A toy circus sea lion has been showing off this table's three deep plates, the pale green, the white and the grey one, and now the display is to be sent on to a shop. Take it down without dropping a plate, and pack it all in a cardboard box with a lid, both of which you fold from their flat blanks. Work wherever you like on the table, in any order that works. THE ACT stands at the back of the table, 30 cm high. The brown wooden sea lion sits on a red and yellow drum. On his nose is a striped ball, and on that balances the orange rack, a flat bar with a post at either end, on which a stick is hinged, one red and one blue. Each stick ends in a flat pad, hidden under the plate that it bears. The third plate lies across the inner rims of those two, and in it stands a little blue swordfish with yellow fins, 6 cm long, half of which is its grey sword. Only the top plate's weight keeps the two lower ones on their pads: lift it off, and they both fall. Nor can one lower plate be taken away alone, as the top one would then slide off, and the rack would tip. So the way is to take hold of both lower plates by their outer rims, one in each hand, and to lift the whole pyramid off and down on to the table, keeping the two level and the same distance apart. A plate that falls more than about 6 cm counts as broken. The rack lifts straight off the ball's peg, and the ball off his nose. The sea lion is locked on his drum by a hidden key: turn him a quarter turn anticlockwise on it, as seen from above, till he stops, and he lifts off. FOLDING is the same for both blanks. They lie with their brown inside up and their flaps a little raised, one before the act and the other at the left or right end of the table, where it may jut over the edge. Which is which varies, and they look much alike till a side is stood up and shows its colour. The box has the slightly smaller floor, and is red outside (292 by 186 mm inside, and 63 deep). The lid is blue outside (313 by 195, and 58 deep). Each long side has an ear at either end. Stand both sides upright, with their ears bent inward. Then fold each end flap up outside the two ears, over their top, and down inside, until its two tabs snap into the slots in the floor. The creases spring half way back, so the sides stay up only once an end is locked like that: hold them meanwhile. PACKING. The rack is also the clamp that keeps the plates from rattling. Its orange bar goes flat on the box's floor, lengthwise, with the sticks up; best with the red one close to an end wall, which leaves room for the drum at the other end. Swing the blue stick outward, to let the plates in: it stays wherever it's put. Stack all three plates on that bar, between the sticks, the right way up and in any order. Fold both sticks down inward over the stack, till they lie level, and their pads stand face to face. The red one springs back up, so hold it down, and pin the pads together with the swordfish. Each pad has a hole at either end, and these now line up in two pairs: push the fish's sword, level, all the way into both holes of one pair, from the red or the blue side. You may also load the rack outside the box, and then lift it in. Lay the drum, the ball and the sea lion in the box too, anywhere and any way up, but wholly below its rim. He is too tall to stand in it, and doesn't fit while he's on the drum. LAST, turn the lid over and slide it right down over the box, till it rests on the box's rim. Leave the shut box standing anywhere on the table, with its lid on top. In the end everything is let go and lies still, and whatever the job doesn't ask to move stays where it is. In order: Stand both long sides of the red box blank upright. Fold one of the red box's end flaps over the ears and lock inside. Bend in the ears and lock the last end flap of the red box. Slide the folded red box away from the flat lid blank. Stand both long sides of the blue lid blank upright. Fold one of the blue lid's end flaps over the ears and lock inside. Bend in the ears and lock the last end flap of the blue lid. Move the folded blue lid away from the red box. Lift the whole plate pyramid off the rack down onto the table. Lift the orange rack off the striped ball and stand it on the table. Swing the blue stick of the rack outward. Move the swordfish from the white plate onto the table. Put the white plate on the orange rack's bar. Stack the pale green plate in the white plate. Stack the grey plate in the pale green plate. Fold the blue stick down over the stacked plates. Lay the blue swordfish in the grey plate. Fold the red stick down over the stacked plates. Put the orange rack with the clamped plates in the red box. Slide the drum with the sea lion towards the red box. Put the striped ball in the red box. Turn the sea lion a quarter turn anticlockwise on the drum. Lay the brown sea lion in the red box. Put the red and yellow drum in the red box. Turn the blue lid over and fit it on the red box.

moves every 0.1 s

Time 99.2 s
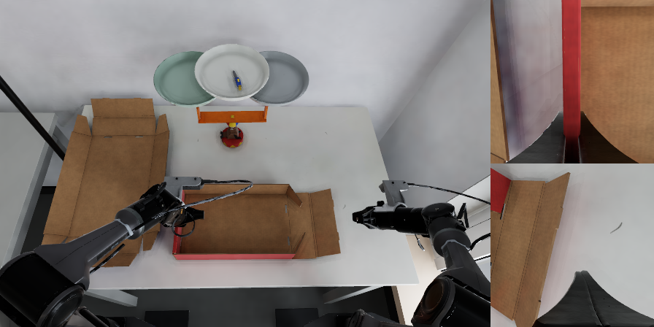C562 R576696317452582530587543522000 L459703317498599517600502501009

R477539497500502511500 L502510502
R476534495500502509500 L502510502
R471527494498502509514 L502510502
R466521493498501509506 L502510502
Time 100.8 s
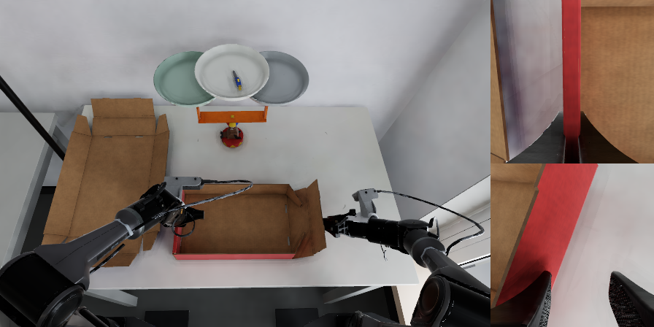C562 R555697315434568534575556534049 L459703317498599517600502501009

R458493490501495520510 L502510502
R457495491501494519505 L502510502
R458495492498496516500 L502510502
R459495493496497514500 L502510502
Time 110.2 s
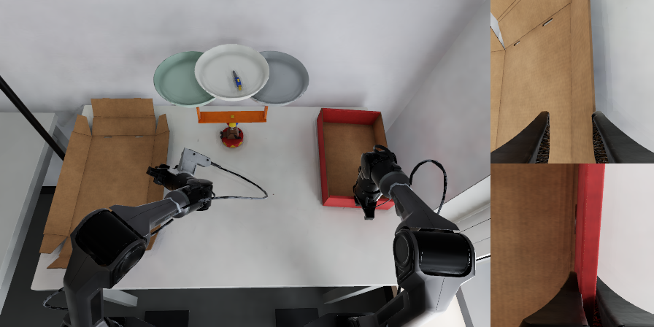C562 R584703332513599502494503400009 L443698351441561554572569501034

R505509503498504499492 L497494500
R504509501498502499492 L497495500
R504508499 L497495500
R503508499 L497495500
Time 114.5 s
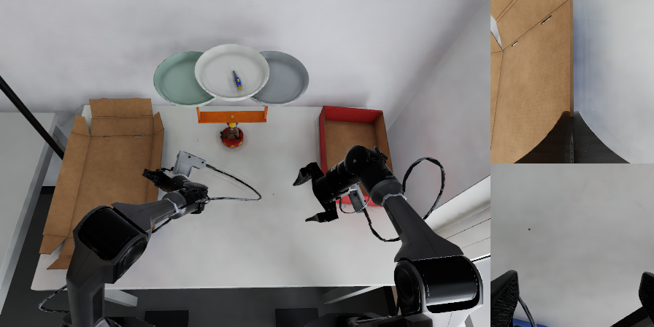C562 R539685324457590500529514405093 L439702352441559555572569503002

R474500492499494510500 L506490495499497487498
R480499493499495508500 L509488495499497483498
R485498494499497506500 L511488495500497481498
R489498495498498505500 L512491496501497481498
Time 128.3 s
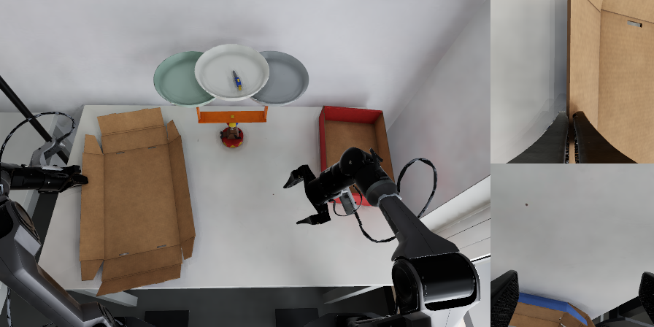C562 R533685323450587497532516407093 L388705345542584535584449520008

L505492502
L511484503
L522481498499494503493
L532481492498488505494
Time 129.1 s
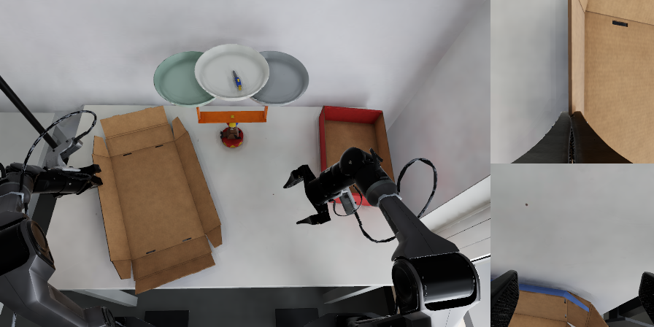C562 R533685323450587497532516407093 L403698341531587538583456534004

L523503488498488506496
L526503485498487507496
L520503486498489506496
L522504484499489504496
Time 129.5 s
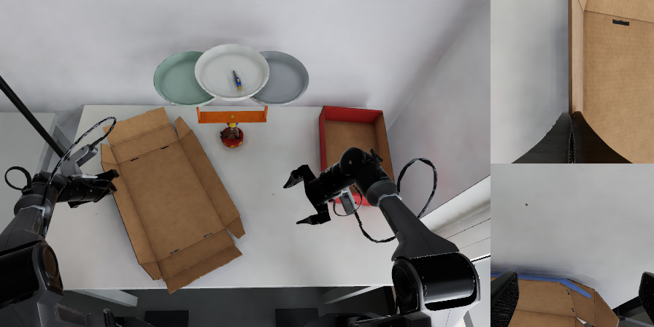C562 R533685323450587497532516407093 L413698336523589540580460545004

L523504481500489503496
L518505484500490503496
L520504483500490503496
L521504482500490504496
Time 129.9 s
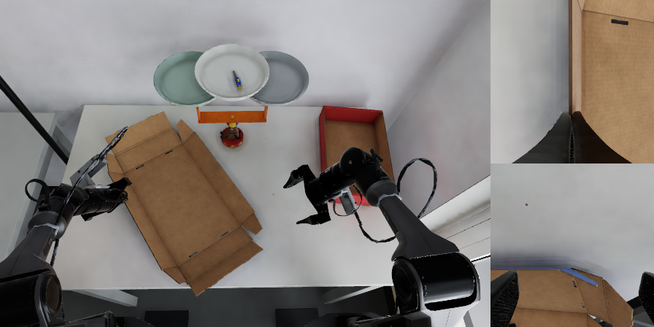C562 R533685323450587497532516407093 L423698329518589541574460554004

L518504484500491504497
L515506487500492503497
L512507491501493503497
L510508493501495504497
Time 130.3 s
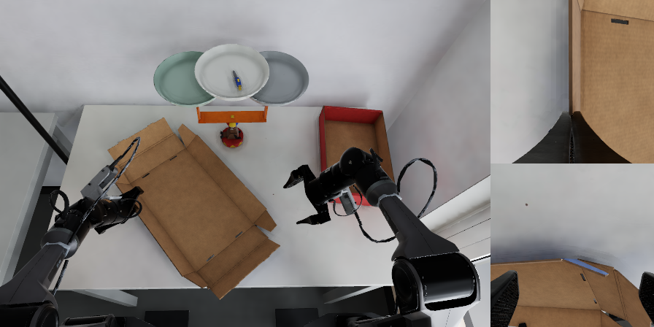C562 R533685323450587497532516407093 L430699322515590541569461561004

L508508496502496504497
L505507498502497504497
L502505501502498504497
L502505501502499504497
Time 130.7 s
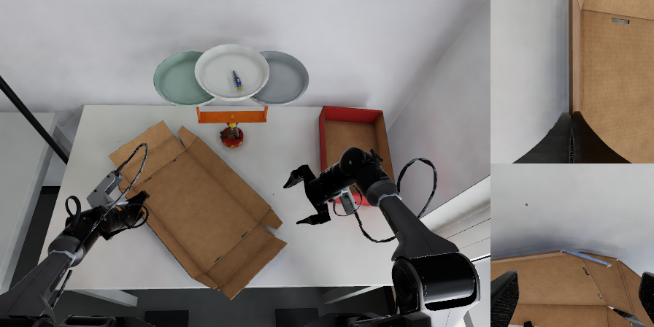C562 R533685323450587497532516407093 L434699320513590541566461564004

L502506501502499504497
L502506501502499504497
L502506501502500504497
L502507501502500504497
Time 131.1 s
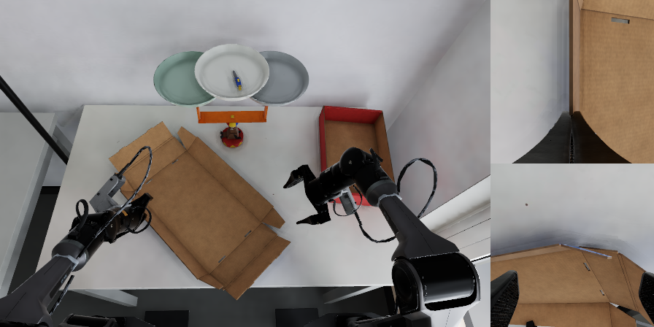C562 R533685323450587497532516407093 L435700319511590542565462566003

L500506503502501504497
L498506504501501503497
L497506505501502503497
L497506505501502503497
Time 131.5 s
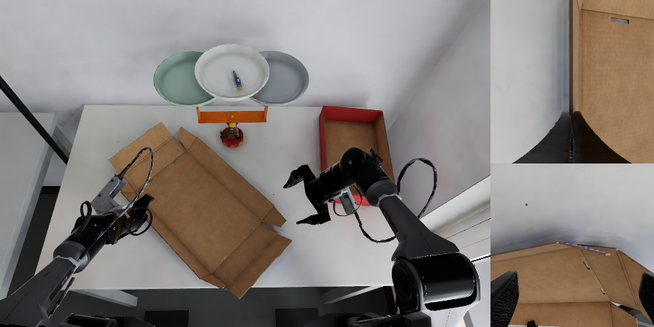C562 R533685323450587497532516407093 L436700318510590542564461566003

L497506505501502504497
L497506505501502504497
L497506505501502504497
L497506505501503503497
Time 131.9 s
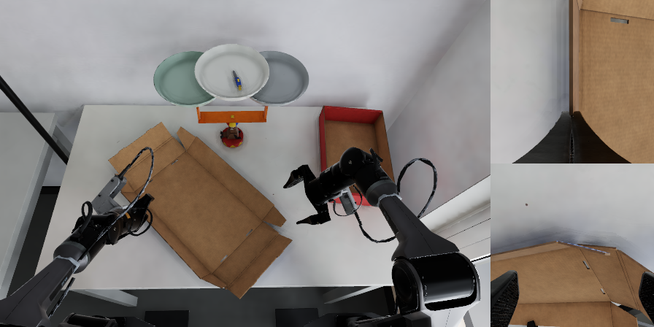C562 R533685323450587497532516407093 L436700318510590542564462567003

L496506505501503503497
L496506505501503504497
L496506505501502504497
L496507505501502504497
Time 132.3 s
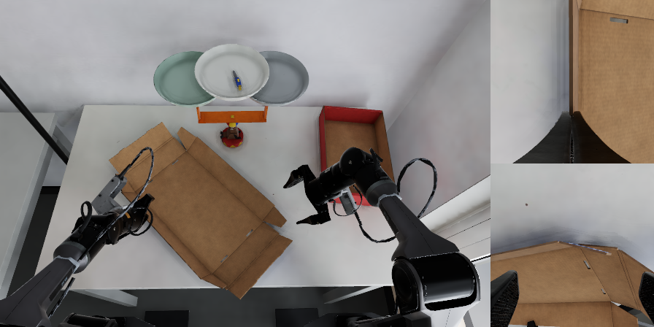C562 R533685323450587497532516407093 L436700318511590542564461566003

L496506505501502504497
R501513504497497500500 L496506505501502504497
R503526509493495500500 L495506505501502504497
R503537512490493500500 L495507505501502504497
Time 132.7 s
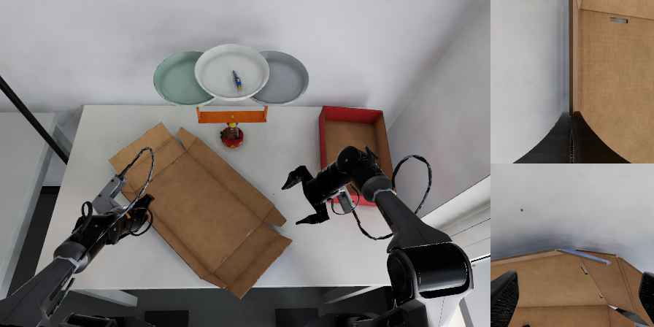C562 R533690324450586492536511407093 L436700318510590542564461566003

R504542513489492500500 L496507505501503504497
R504528508493494500500 L495507505501503504497
R503519505495496500500 L495507505501503504497
R502513504496497500500 L495507505501502504497
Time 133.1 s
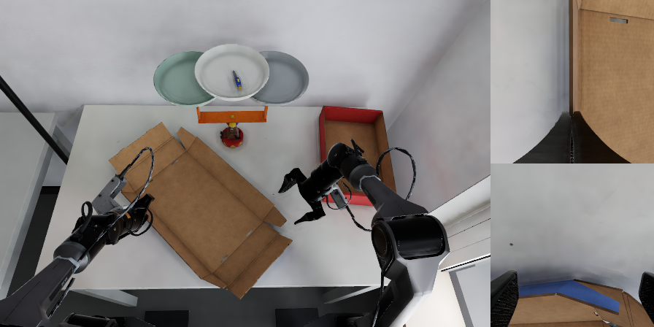C562 R533701327451585482541504409093 L436700318510590543564461566003

R500514499497498500500 L496507505501503504497
R499516492 L496506505501502504497
R497515490 L495506505501502504497
R495518489 L495507505501502504497
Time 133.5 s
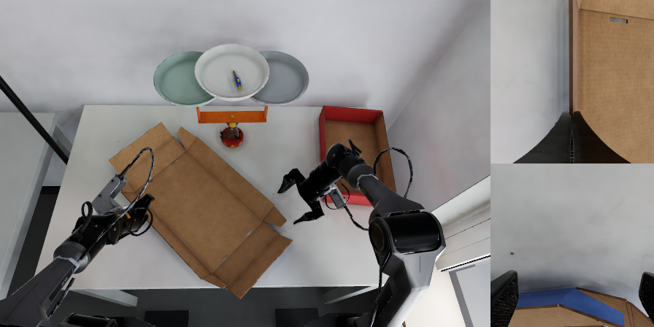C562 R533703327451586482542505409093 L436700318510590543564461566003

R493515487498499501500 L497505506496503508497
R491512484498499501500 L499503507491503513497
R490512482497499501500 L498503507492502512497
R490513480497499501500 L497504507495502509497
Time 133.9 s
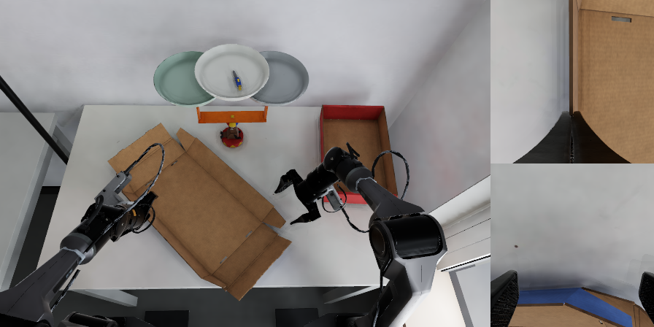C562 R531703327450586486542509410093 L437699318504593536566471569003

R490512479498500502500 L497505507499502505497
R491508482502501504500 L497505508500503504497
R491501489507501505500 L497505508501503504497
R491496492510501505500 L497505507501503504497
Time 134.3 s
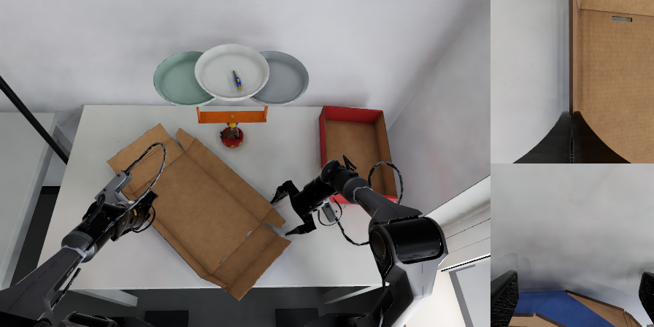C562 R528707320447583486541511409093 L437699318503594535567472569003

R491494492510501505500 L498505507501503504497
R491494492510502506500 L498505507501503504497
R491495492510502506500 L497506507501503504497
R490495490510501506500 L497506507501503504497
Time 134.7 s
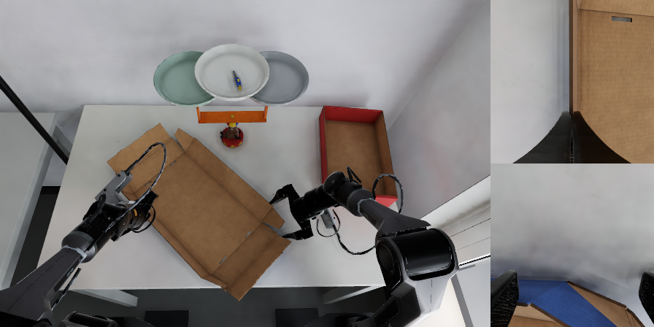C562 R525706319442581498536523410093 L437699318502594535567473569003

R492495491507500504500 L497505507501503503497
R492496490504500503500 L497506507501503503497
R492497490503500502500 L497506507500503504497
R492497490503500502500 L497506507501503504497
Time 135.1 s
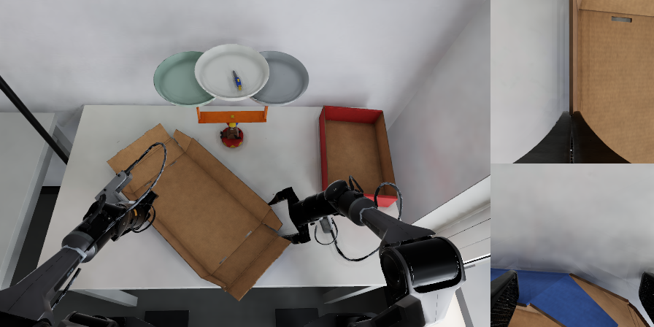C562 R524705318439579505532530410093 L437699318502594535567473569003

R491498489503500502500 L497506507501503503497
R491498489503500502500 L498506507501503503497
R491498489 L497506508501503503497
R493498490 L497506507501503503497
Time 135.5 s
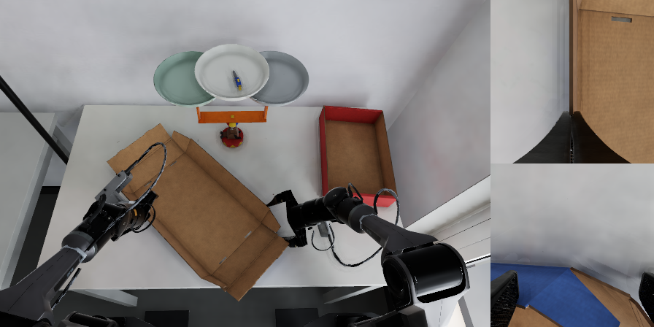C562 R522705317439578509529533410093 L437699318502594535567473569003

R495499491 L497506507501503503497
R496499492 L498506507501503503497
R496499493 L498506507501503503497
R497499493 L497506507501503503497
R497499493 L497506507501503503497
R497499493 L497506508501503503497
R497499493 L498506507501503503497
R497499493 L498506507501503503497
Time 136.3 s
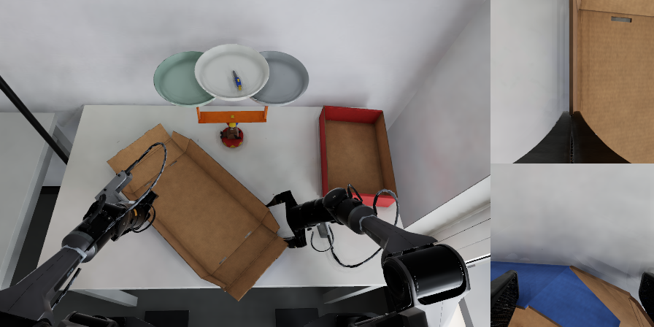C562 R522704316438578509529534410093 L437699318502594535567473569003

R497500493 L498506507501503503497
R497500494 L497506507501503503497
R498500495 L497506507501503503497
R499500496 L498505507501502503497
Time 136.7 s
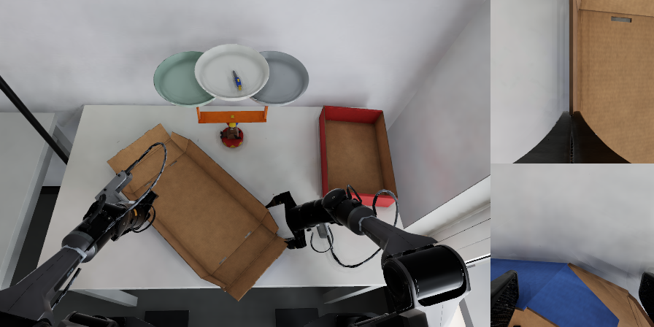C562 R521704315438578509530534411093 L437699318502594535567473569003

R499500496 L498505507501503503497
R499500496 L498505507501503503497
R499500497 L498505507501503503497
R499500497 L498505507501502503497
R499500497 L498505507501503503497
R499500497 L498505507501503503497
R499500497 L498505507501503503497
R499500497 L498506507500502503497
R499500498 L498505507501502503497
L498505507501502503497
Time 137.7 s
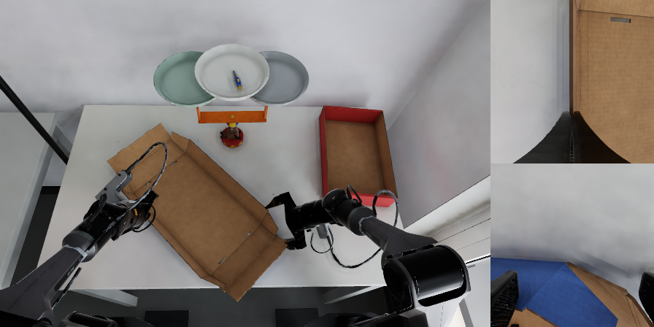C562 R521704315438578508531533411093 L437699318502594535567473569003

L498506506500502502497
L498506506500502502497
R497501498 L498506506501502502497
R495502498500501500500 L498506506501502502497
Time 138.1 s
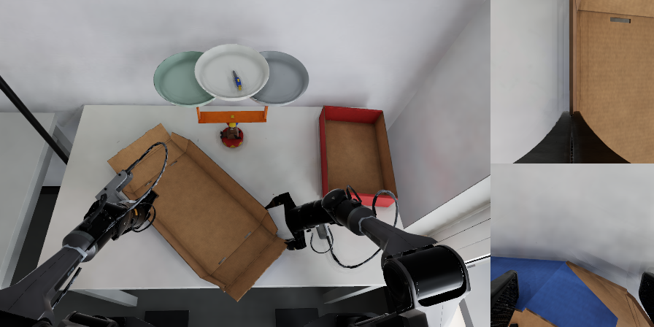C562 R521704314438578507531533411093 L437699318502594535567473569003

R493501501496502499500 L497506505502502501497
R492499506492504498500 L497507505504503499497
R491497510490505498500 L497507505503502500497
R491496511488505498500 L498506504502502501497
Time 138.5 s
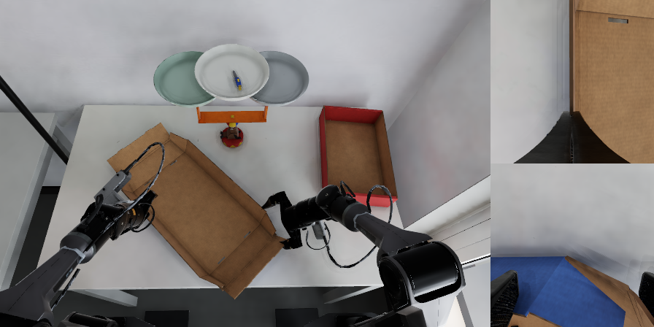C562 R518704315439579502530526408093 L436699319503593537567471568003

R491495512488505499500 L499506504500502503498
R490494512488505499500 L499506504499502503498
R490494510490508499500 L500506504497502505498
R489495509491510500500 L500505504495502507498
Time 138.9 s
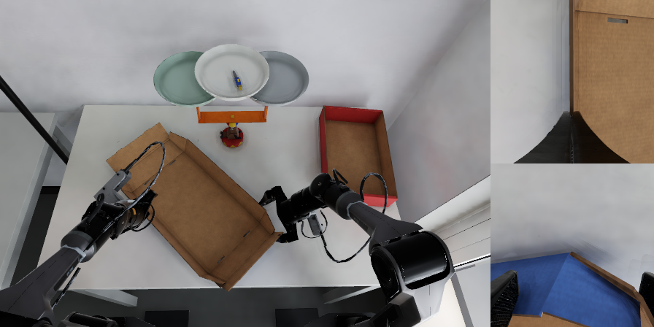C562 R516703316441580495527513405093 L436698319502593536567472569003

R488494509492512501500 L501505504493502508498
R486494509493513502500 L502505504493502509498
R486493510494514502500 L503505504493502509498
R486493511494515503500 L503505504493502508498
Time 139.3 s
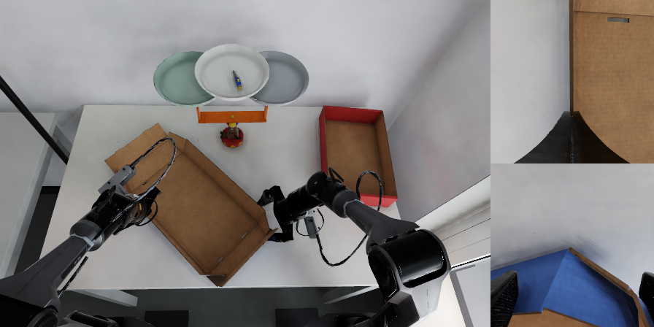C562 R514702316441580493518505402093 L436698320495596529569483570002

R484493513496513503500 L503505504492502509498
R483494515497512503500 L503504504492502509498
R482495516499510502500 L504504504491502510498
R482495517500510502500 L505504504491502509498
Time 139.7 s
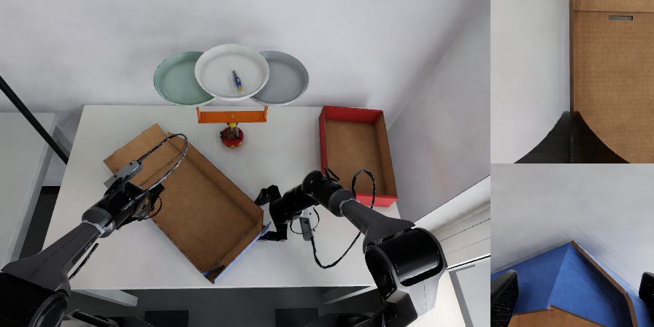C562 R511702316440580493511500401093 L436698321486597520570495571002

R482495517500510502500 L505504504491502509498
R483495518500510502500 L505503504492502509498
R486497518502507495500 L505503503494502507498
R490499517503503488500 L504504502497502504498
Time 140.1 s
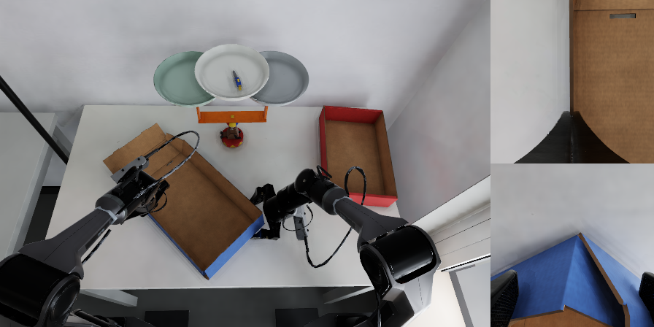C562 R507702318443582493507497400093 L437698322479597513570506571002

R492499517504501483500 L503504501499502503498
R494500517505499481500 L503503501
R495500515505499481500 L504503502500503502498
R495501515506498481500 L503503502
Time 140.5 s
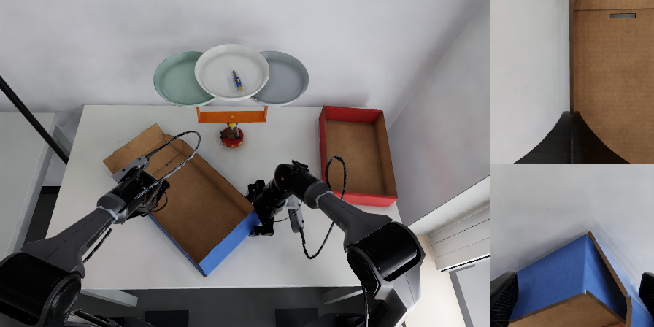C562 R506702319462592492513497401093 L437698322479597512570506571002

R497503515506498485500 L503503502
R497505516506497488500 L503503502
R498506516506497491500 L503503502
R498507515507496491500 L503503502
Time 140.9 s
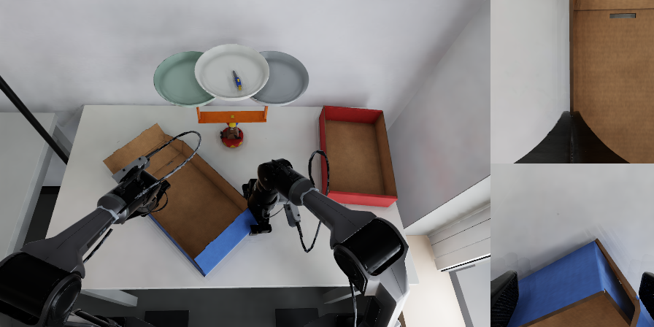C562 R506704320477597491519496402093 L437698322479597512570507571002

R498507515507496491500 L503503502
R498507516508496491500 L501503501
R498506516508496492500 L500503501
R498505516508496492500 L500503501
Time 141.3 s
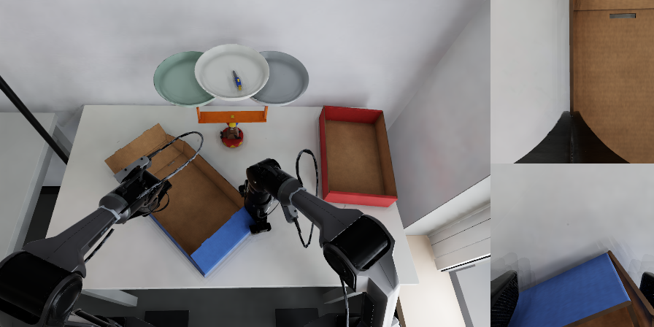C562 R507707321488599493526496404093 L438698322478597512571507570002

R497503514507497495500 L500503501
R497501513506499498500 L500503501
R496499512506500501500 L500503501
R495499511505501501500 L500503501
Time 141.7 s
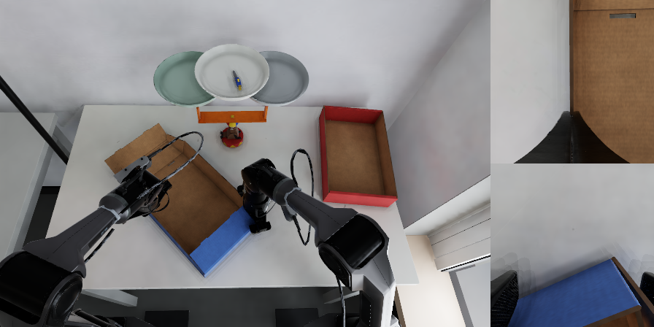C562 R507708322493600493528496404093 L438698322478597512571507570002

R495499511505501501500 L499503501
R495499511505501501500 L500503501
R495498511506501502500 L500503501
R495498511506501502500 L500503501
R495499511506501502500 L499503501
R495499511506501502500 L499503501
R495498511506501502500 L500503501
R495498511506501502500 L500503501
R495499511506501502500 L499503501
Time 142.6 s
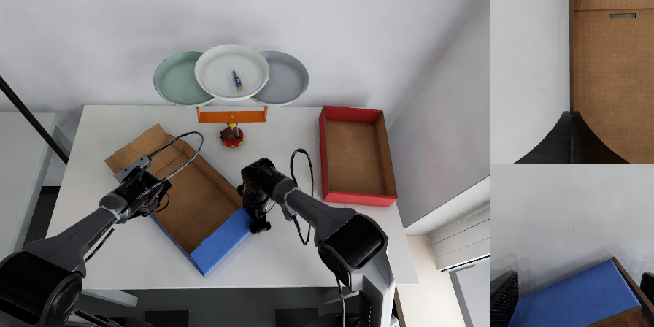C562 R507708322493599493528495404093 L438698322478597512571507570002

R495499511506501502500 L499503501500501500528
R495498511506501502500 L500503501500501500528
R495499511506501502500 L499502501500501501519
R496499512506502502500 L496499501
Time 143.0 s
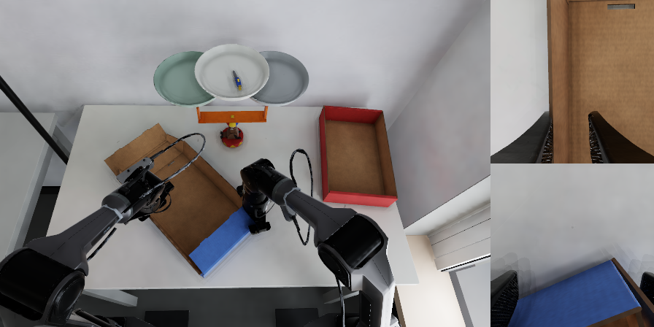C562 R507708322493599493529495404093 L439699322479597511571508570029

R496498512506502502500 L496498502
R496498512506502502500 L495498502
R496498512506501502500 L495498502
R496498512506501502500 L495484497
R496498512506501502500 L496471493
R496498512506502502500 L499454489501501501525
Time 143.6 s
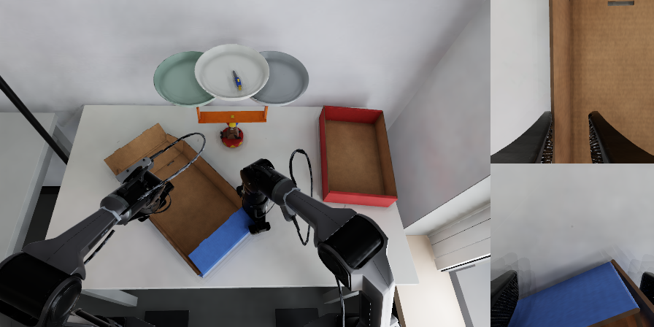C562 R507708321493600493529496404093 L440695320479597511571507570035

R497499512506502502500 L502443488502501501525
R498499512505502502500 L506456487503509501513
R498498512505502501500 L509474487503516501500
R498498512505502501500 L512489489503520501500
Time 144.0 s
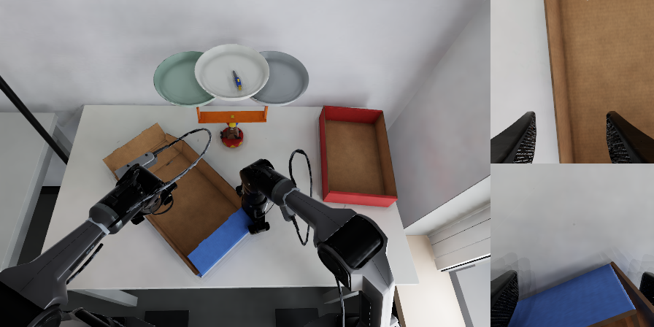C562 R506708322492600494529496404093 L444684317482597515577505564054

R498498511505502501500 L513495490503522501500
R498498511505501501500 L515497492504523501500
R499499511505501501500 L517497493506523500500
R499499512505501501500 L518497494506523500500
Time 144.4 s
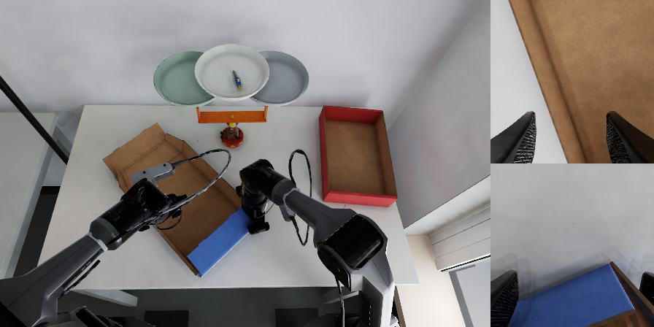C562 R506708321492600494529496404093 L451684312487597520592503540054

R499499512505501501500 L518496495506523500500
R499498512505501501500 L518496496507524500500
R499498512505501501500 L518496496507524500500
R499498511505501501500 L519496495507524499500
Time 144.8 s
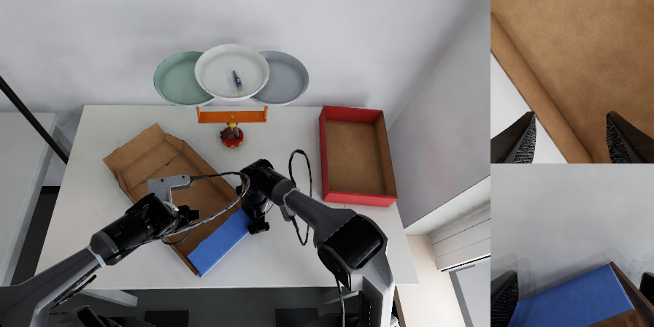C562 R506708321492600494529496404093 L459684308495597526599501516054

R499498512505501501500 L520496496507524499500
R499499512505501501500 L520496496507524499500
R499499511505501501500 L522495496507523499500
R499498512505501501500 L522495496507523498500
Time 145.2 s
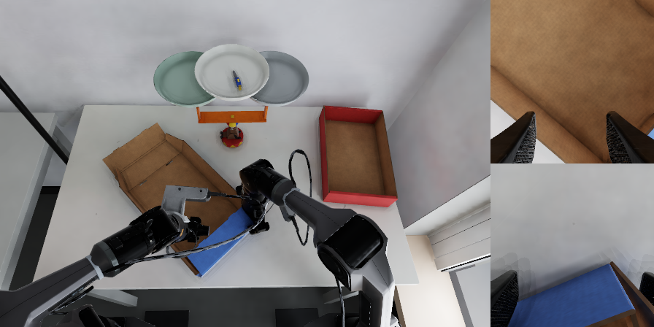C562 R506708321492600494529496404093 L466684305503596529599500489054

R499498511505501501500 L523495495507523498500
R499498511505501501500 L523495495507524497500
R499499512505501501500 L524494495507524497500
R499499512505501501500 L525494496507524497500
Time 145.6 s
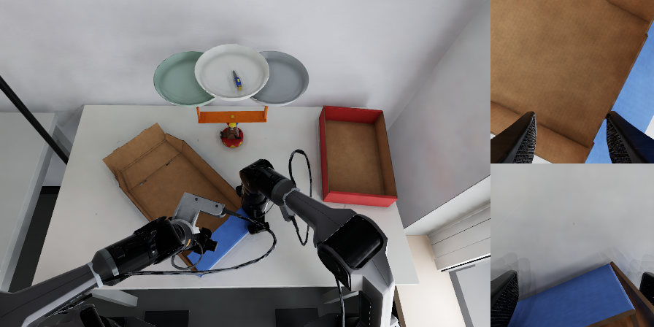C562 R506708321492600494529496404093 L472684302510595530594500467054

R499498511505501501500 L526494495507524496500
R499498512505501501500 L526494495507524496500
R499498512505501501500 L526495495507523496500
R499498511505501501500 L526494496506520496500
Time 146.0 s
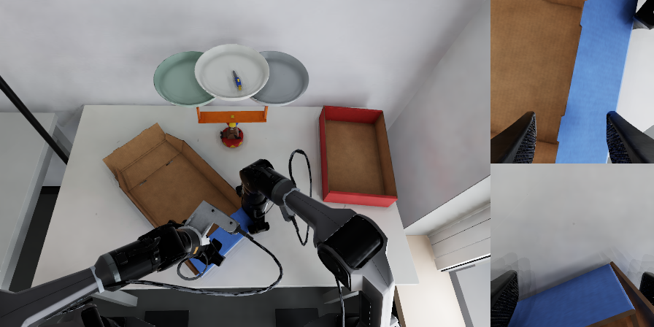C562 R506708321492600494529496404093 L479684298520593529583500443054

R499498511505501501500 L525494498505515496500
R499499512505501501500 L522494500505511496500
R499499512505501501500 L521493502505509496500
R499498511505501501500 L517491505505506495500
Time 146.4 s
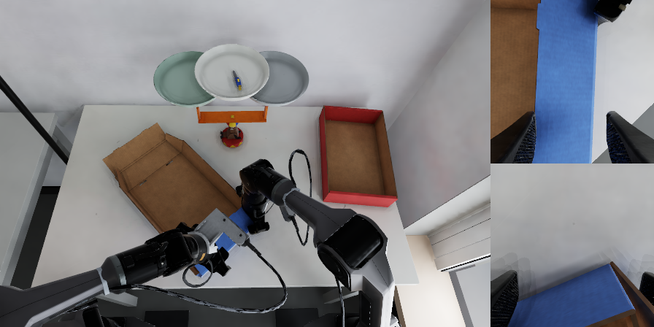C562 R506708321492600494529496404093 L485684295524593527573501431054

R499498512505501501500 L514494506504503495500
R499498512505501501500 L512497506504501495500
R499498512505501501500 L512499506504501495500
R499498511505501501500 L510501506503500496500
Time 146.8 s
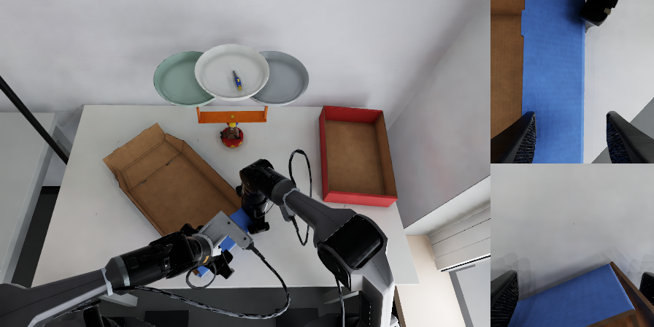C562 R506708322493600494529496404093 L487685294526593527571501430054

R499498511505501501500 L508502505503500496500
R498499510504501501500 L507501506503500497500
R498499510504502502500 L506498507504500496500
R499498510504502502500 L505496508504500496500
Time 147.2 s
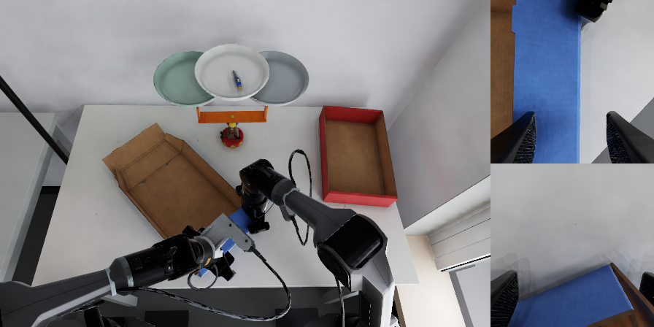C562 R506708322493600494529497404093 L488687294526593527571501430054

R499499510504501501500 L505496508503500496500
R498499509504501501500 L505495508503500496500
R498498509504501501500 L505495508503500496500
R499499510504502501500 L505495508503500497500
R499498510504502502500 L505495508503500497500
R499498510504501502500 L505494508504500496500
R499499510504501501500 L505494508504500496500
R498499509504501501500 L505494508503500496500
